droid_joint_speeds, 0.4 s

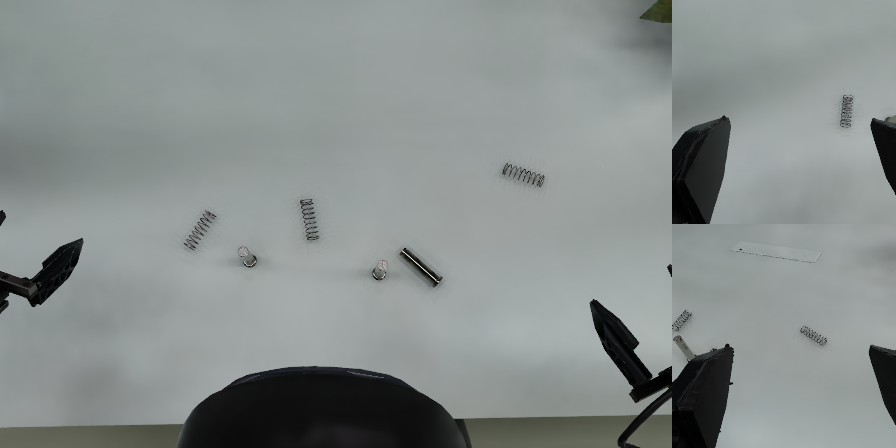R joints 18 -15 -67 -43 23 49 78, 170 -264 185, 86 40 -32, 41 -91 -5, 76. L joints 3 51 53 -39 -8 83 -72, 226 290 173, 73 -29 -62, -32 -95 6, 80. Camera 99 7 718, 24 0 -97, 0 -100 0

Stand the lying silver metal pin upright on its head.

[0.15, -0.12, 0.31, -0.15, 0.07, 0.00, -0.29, 0.14, 0.00, 0.00, 0.00, 0.00, 0.00, 0.00, 0.00, 0.00]
